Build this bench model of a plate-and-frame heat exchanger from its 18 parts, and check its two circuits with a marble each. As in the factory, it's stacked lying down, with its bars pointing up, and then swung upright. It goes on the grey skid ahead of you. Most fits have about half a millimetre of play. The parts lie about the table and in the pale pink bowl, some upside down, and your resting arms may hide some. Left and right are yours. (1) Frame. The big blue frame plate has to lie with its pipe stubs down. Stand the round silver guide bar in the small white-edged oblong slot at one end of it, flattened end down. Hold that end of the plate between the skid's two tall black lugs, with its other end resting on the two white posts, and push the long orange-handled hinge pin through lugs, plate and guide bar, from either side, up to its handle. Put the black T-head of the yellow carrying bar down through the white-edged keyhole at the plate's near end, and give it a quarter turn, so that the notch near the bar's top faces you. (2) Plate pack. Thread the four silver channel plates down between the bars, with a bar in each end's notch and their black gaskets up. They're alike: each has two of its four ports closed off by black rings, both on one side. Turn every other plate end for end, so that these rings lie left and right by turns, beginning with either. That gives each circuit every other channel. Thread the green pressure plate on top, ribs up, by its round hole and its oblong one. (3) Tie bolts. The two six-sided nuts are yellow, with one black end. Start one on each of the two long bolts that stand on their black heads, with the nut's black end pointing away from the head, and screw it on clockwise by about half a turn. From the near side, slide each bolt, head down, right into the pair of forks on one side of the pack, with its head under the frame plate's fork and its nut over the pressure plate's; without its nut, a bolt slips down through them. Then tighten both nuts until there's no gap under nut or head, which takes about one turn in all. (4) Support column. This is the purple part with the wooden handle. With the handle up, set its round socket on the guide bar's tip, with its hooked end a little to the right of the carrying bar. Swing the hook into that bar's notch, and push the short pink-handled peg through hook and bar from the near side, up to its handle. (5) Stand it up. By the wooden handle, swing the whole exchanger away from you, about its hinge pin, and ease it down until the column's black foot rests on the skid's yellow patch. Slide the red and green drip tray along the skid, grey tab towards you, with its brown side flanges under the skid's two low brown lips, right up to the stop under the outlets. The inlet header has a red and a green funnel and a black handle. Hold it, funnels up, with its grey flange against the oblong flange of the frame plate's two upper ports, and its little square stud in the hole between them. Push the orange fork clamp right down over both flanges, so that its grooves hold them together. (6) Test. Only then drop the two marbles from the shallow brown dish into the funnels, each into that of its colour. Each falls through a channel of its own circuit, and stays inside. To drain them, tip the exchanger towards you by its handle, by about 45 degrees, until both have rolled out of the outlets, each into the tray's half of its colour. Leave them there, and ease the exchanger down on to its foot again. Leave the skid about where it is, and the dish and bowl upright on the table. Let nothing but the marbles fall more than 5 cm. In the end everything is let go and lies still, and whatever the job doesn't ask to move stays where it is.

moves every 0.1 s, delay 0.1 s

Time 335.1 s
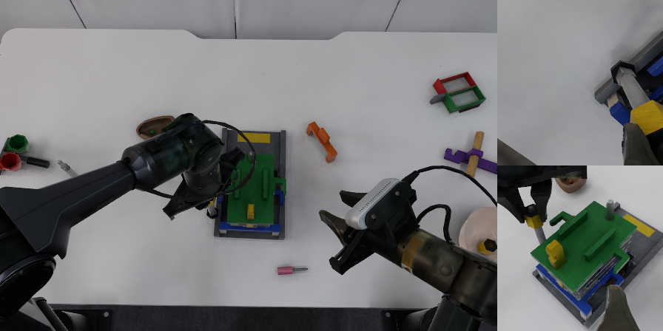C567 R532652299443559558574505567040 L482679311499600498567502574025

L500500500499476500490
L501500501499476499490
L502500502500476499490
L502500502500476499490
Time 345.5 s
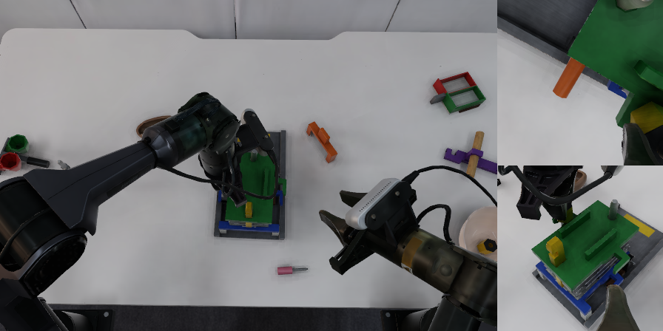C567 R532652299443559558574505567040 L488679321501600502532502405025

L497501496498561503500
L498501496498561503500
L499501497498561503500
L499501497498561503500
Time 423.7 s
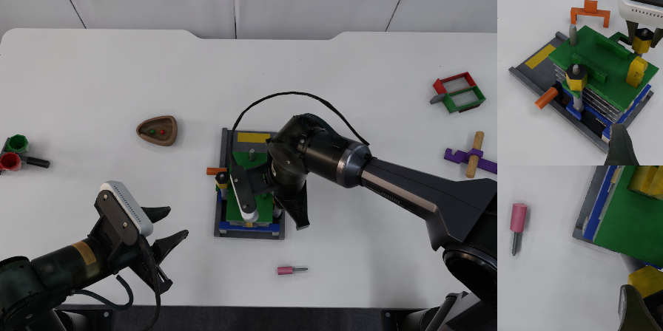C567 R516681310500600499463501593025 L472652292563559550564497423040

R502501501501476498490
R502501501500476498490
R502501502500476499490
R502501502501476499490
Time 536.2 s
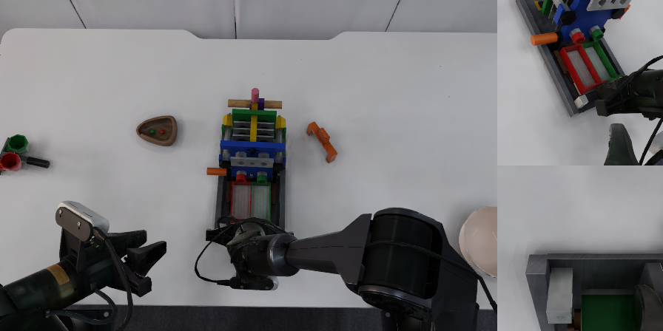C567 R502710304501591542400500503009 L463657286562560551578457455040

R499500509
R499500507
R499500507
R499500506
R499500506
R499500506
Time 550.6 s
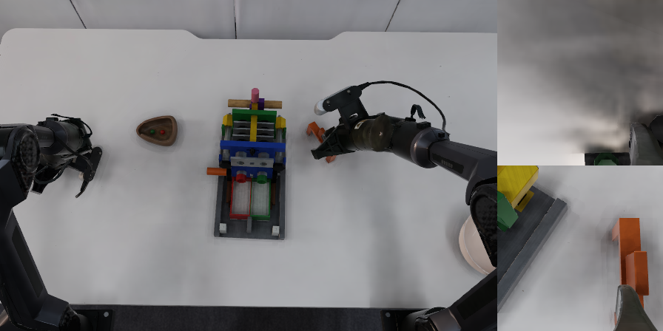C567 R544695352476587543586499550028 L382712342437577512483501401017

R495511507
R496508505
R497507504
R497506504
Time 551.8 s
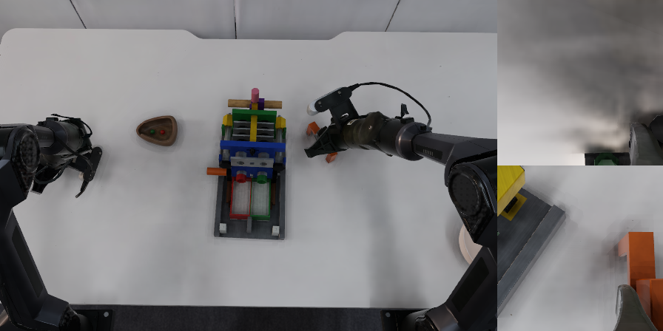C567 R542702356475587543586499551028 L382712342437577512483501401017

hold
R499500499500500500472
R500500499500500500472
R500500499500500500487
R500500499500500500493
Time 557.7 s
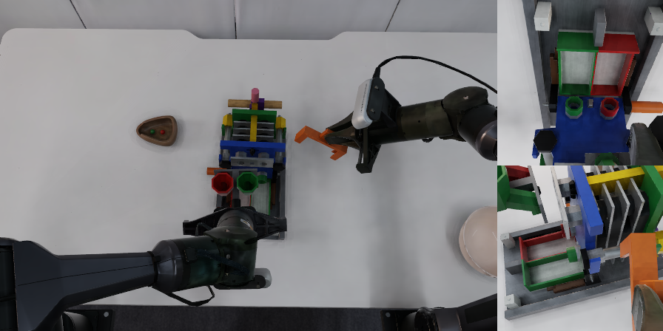C567 R536667336425564516527508596008 L497676302501588547400502498017

L510497499498504501490
L507498501499503501490
L505498503
L505498505
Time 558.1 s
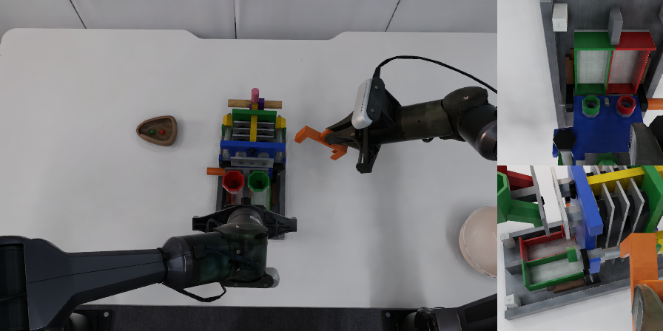C567 R536667336425564516527508596008 L500675302502589546400501502017

L505498506499501500490
L504498506
L503499503
hold
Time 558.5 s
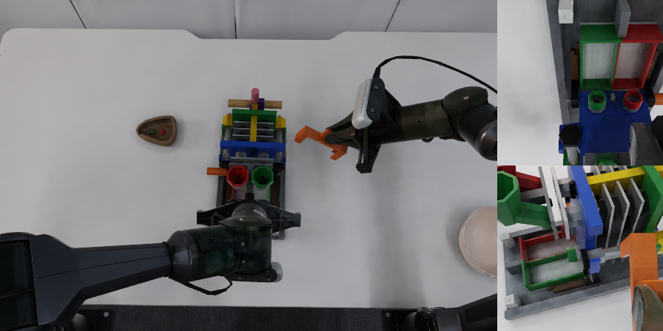C567 R536667336425564516527508596008 L502675305502589546400501502017

hold
hold
hold
hold
hold
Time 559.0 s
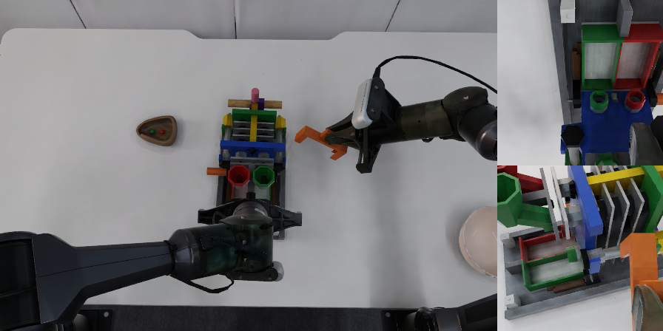C567 R536667336425564516527508596008 L502675304502589545400501503017

hold
hold
L499499501499501500490
L498499501
L498499502
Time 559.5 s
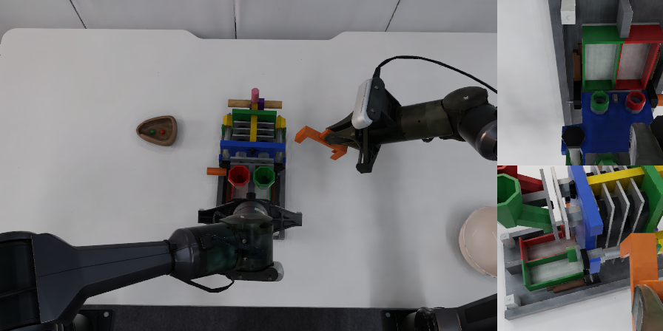C567 R536667336425564516527508596008 L502675305502590544400501503017

L498498502499501500490
L499498503
L500498503
L501497504
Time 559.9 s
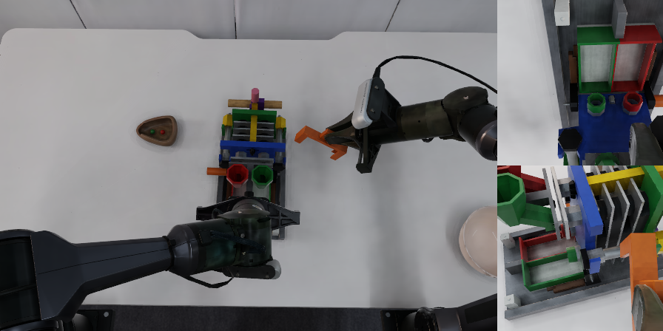C567 R536667336425564516527508596008 L501675305502590543400500504017

L502498504
L502498504
L502499504
L501499503
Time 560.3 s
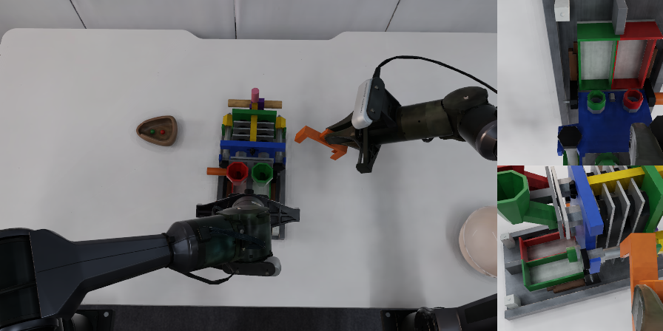C567 R536667336425564516527508596008 L501675306502590543400500504017

L501499503
L501499503
L501499503
L501499503
L501499503
L501499502
L500499502
L500500502
L500500502
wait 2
L501499500501501499490
L502499499
L502499500
L502499501
L502499502
L502499503
L502499503
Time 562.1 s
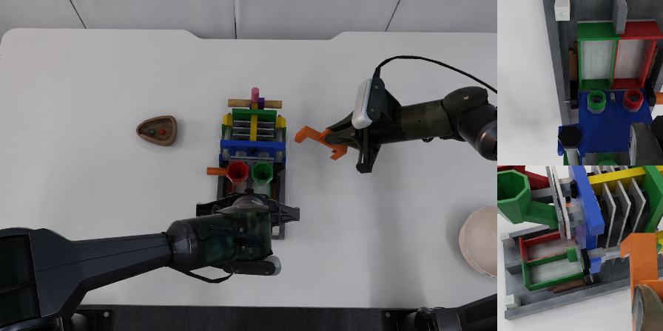C567 R536666336425564516527508596008 L501675306502590543400500504017

L502499503
L502499502
L502499502
L502499502
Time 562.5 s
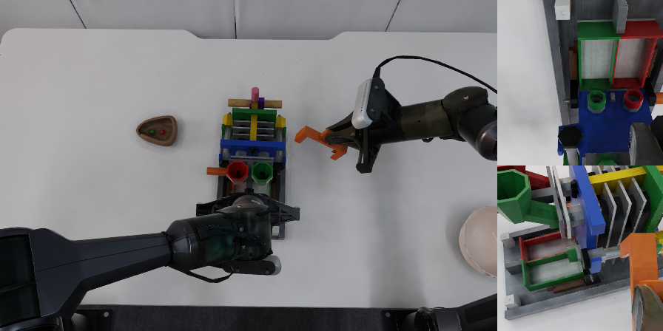C567 R536666336425564516527508596008 L501675306502590543400501503017

L502499502
L501499502
L501499502
L501499502
L501499502
L501499501
L501499501
L501499502
L501499502
hold
L502499501
L502499501
L502498501
L503498501
L503498501
L503498501
L503498501
L503498501
L503498501
L503498501
L503498501
L503498501
L503498501
L503498501
L503498501
L503498501
L503498501
L503498501
L503498501
L503498500
L503498500
L503498499
L503497499
L503497499
L503498499
L503498499
L503498499
L502498499
L502498499
L502498499
L501499499
L500500498
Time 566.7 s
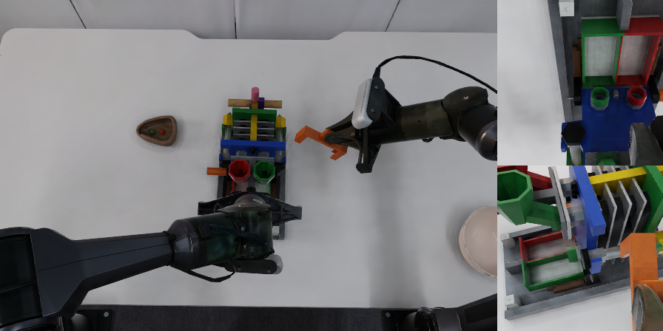C567 R536666336425564516527508596008 L502674307503590543400501504017

L500499498
hold
hold
L499500500
hold
L499500501
L499500502
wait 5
L499500501
L498500501
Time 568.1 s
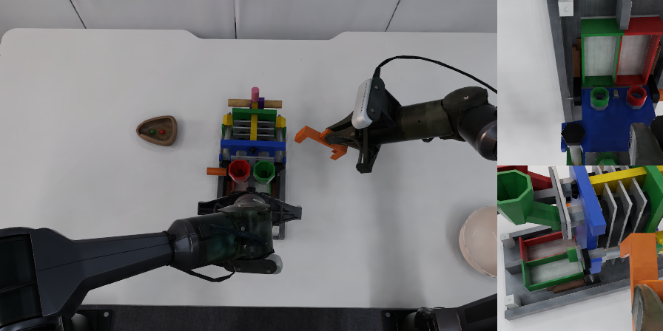C567 R536666336425564516527508596008 L502674307503590543400501505017

L498500501
L498500501
L498500501
L498500501
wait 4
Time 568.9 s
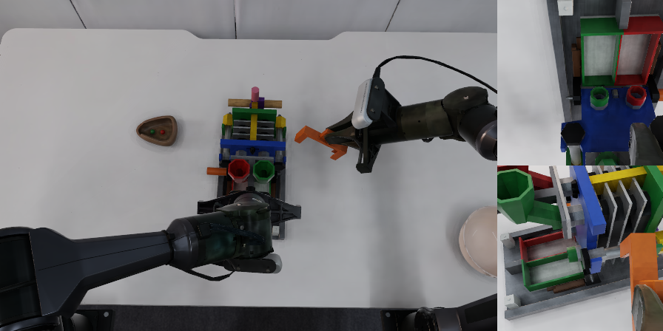C567 R536666337425564516527508596008 L502674307503590543400501505017

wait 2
R504490508499501496493
R508480517498502492493
R505467524497503486493
R499460525495503482493
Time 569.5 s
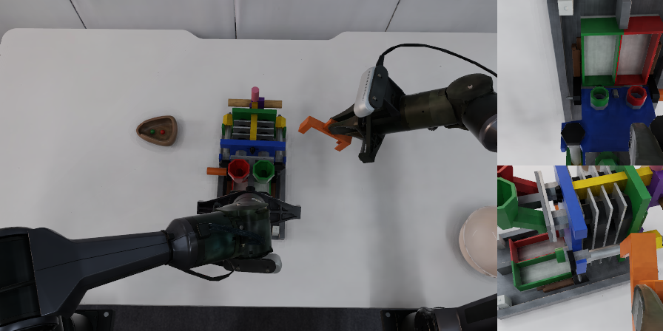C567 R538660343430569518531506595008 L502674307503590543400501505017

R482470513495500483493
R470485501495497486493
R461499494494494489493
R473505495495495492493
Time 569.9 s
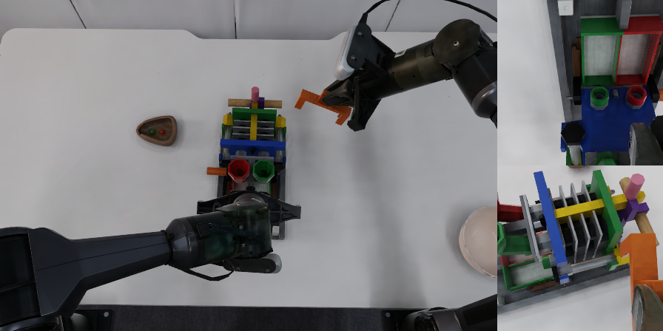C567 R530650346441579515529504596008 L502674307503590543400501505017

R473507493496495494493
R469508491498494495493
R462508489498492494493
R471507492499494496493
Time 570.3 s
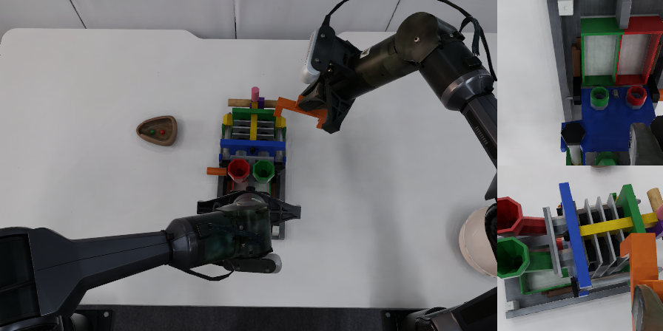C567 R519650343444583509522505597008 L502674307503590543400501505017

R473509490499494496493
R470511485498493496493
R467512483498492495493
R476510487498494496493
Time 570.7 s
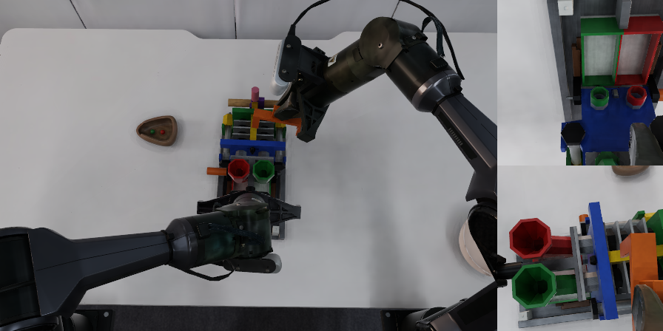C567 R510652338446584503514506599008 L502674307503590543400501505017

R482511489499495497493
R485511489499495497493
R485512489499495497493
R485513488498495497493
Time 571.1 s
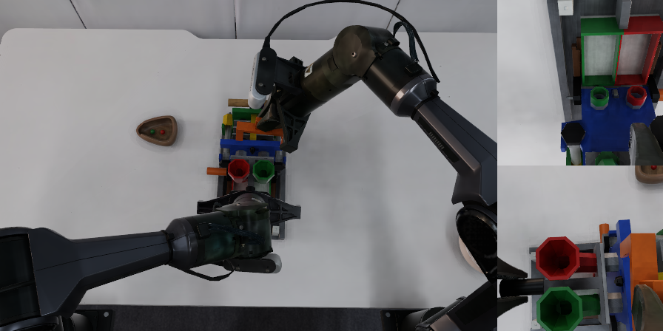C567 R504653333448585499509507599008 L502674307503590543400501505017

R489511491498496497493
R493512495499498497493
R496513497
R497514498
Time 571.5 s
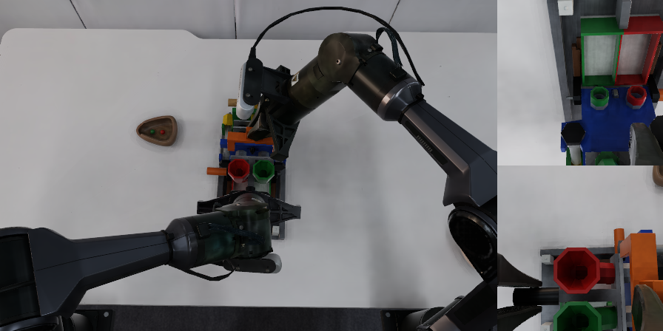C567 R501655331449586496506508600008 L502674307503590543400501505017

R497516498500499498493
R497517499
R497516500
R498514500
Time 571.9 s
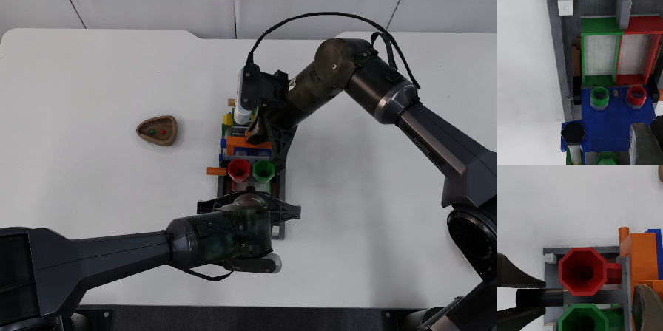C567 R501657330450586496506509599008 L502674307503590543400501505017

R498512500
R498510501
R498509501
R498509501
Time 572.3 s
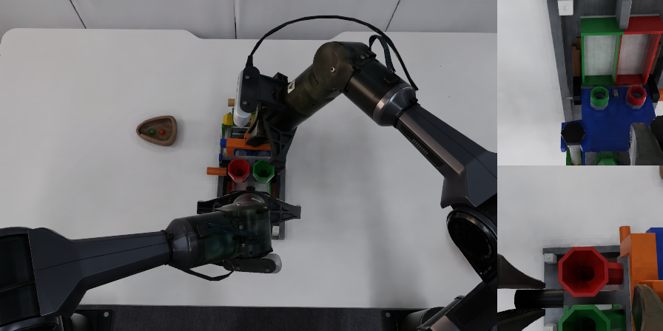C567 R501658330450586496506509599008 L502674307503590543400501505017

R498509501
R499508501
R500505500
R501502500
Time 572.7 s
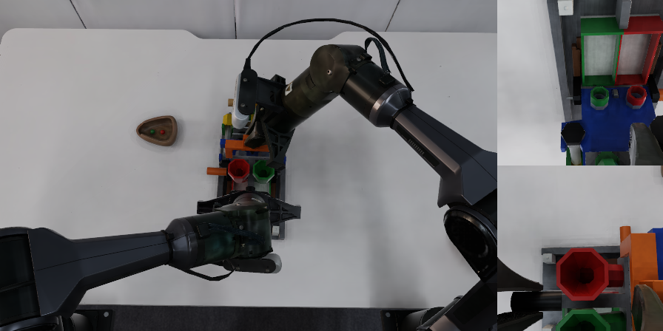C567 R500660330450587495505508599008 L502674307503590543400501505017

hold
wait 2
R500501500
R501503500
R501504500
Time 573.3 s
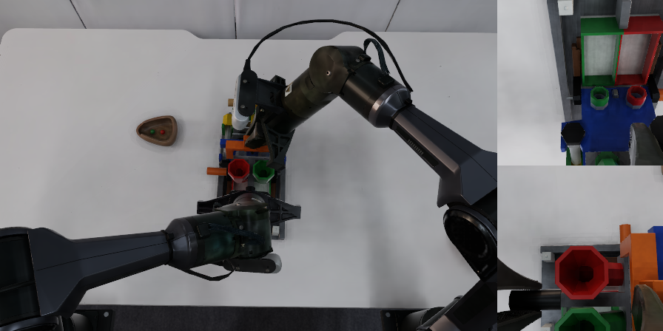C567 R500660330451587496505508600008 L502674307503590543400501505017

R501504500
R501503500
R500503500
R500502500
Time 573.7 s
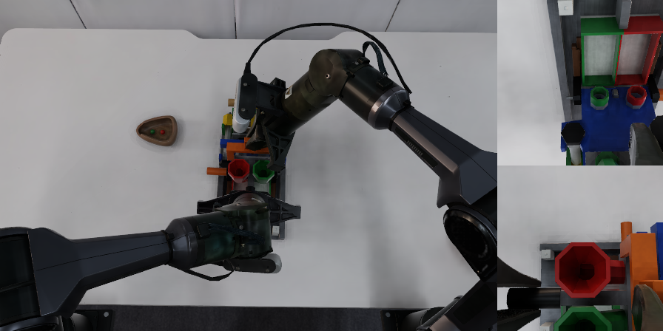C567 R501662329451587496505508600008 L502674307503590543400501505017

R500502500
R500503500
R499503500
R500503500
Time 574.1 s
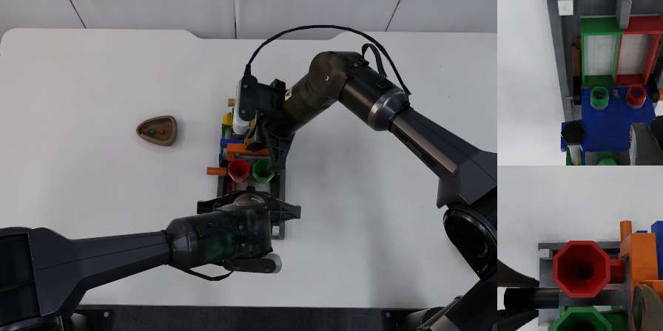C567 R501663330451587496505507600008 L502674307503590543400501505017

R500504499
R500503499
R500502500
hold
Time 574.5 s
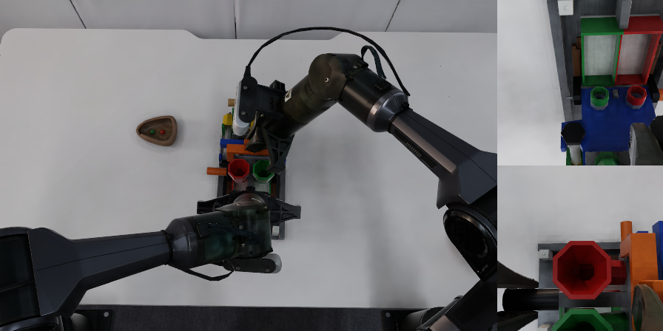C567 R501663329451587496505507600008 L502674307503590543400501505017

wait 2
R500503500
R500505500
R500506500
R500507500499500501493
